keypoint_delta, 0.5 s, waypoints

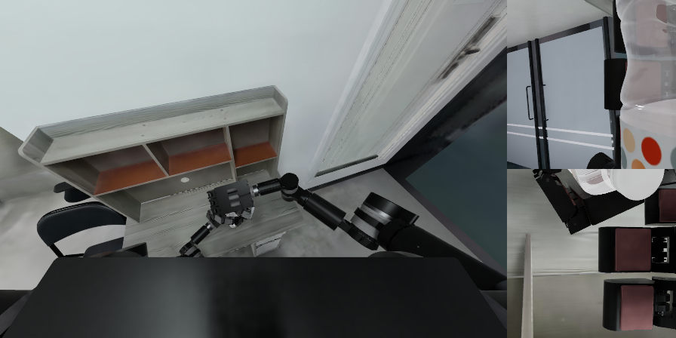R -120 686 314, -34 80 -49, -83 0 56, 11, tips -20 93 160, -23 132 159, -39 116 104, -36 135 80. L -59 781 292, 59 -81 5, -75 -56 -35, 0, tips -20 -100 154, -24 -95 117, -32 -109 91, -30 -129 68. Base. Camera 1269, 0 79 61, 100 1 0

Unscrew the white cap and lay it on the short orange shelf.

R499480499496499501503499496t500500500i501500500m500500500r500501500 L500501501500499496500499495t500500500i500501500m500500500r500500500 B500500500
